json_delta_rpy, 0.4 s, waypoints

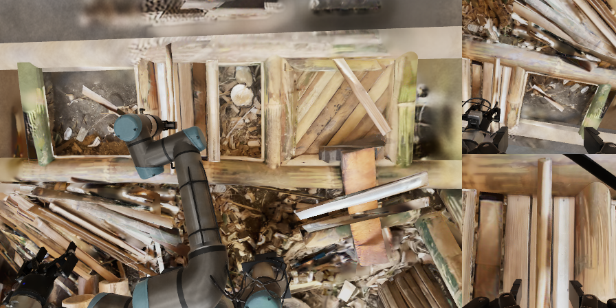R 655 31 216, 0 0 -100, 20 98 0, 58. L 372 272 596, 48 0 -87, 0 100 0, 87. Camera 586 -403 1446, -7 17 -98, -21 -97 -15

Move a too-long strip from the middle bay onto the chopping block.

{"right": {"position": {"x": 50.4, "y": -9.2, "z": -73.0}, "rotation": {"roll": 0.0, "pitch": -0.1, "yaw": 0.1}, "grip": 0.67}, "left": {"position": {"x": 0.1, "y": 0.0, "z": 0.0}, "grip": 1.00}}
